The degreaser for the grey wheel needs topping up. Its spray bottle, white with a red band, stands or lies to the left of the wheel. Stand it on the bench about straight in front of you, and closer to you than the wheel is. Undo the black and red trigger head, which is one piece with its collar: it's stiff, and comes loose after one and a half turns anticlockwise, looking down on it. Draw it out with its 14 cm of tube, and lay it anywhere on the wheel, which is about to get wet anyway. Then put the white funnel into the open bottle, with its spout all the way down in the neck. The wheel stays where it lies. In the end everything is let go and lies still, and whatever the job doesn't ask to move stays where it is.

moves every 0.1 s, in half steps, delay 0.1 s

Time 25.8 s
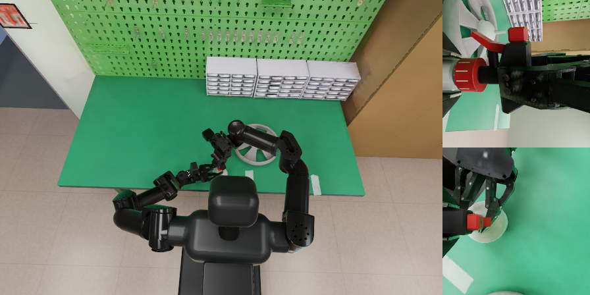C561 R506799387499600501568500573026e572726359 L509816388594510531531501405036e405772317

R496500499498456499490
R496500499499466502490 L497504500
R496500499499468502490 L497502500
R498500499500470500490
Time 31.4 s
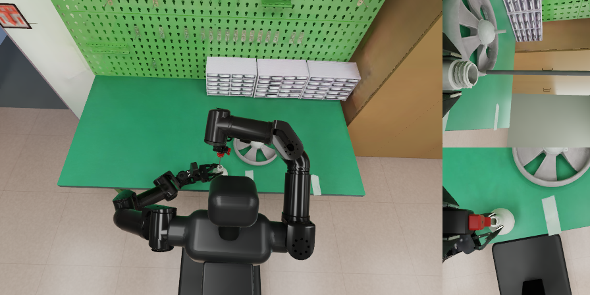C561 R506758386499600501476501403026e562687350 L509816387595510531531501405035e405772317

R511492512514548505490 L496504502
R516494516518568505490 L496504502
R524496524525592510490 L496504502
R538494534531612515490e551400431 L496504502
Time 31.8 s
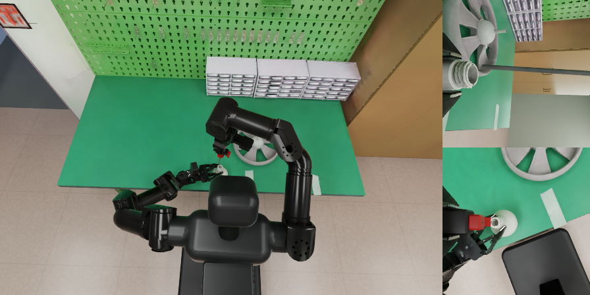C561 R506760385496600507453504412026e564681347 L509816387595510531531501405035e405772317

R562498548537636521490e592408430 L496504502
R584504554538652526490e622428434 L496504502
R610518552531656532490e638454442 L496504502
R619532542527650538490e632478453 L496504502
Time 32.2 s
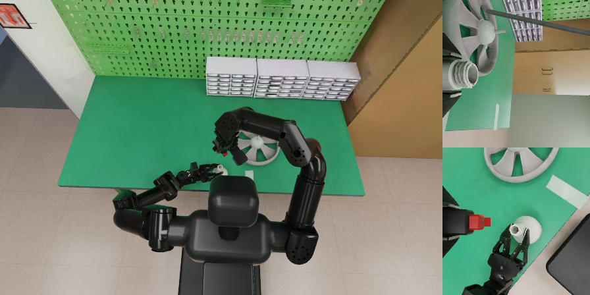C561 R507760392490596528414506449026e573672341 L509816387595510531531501405035e405772317

R621546533524642549490e623502467 L496504502
R620554530524634553490e609524483 L496504502
R601546519517600539490e578524493 L496504502
R603554521518596547490e574548510 L496504502
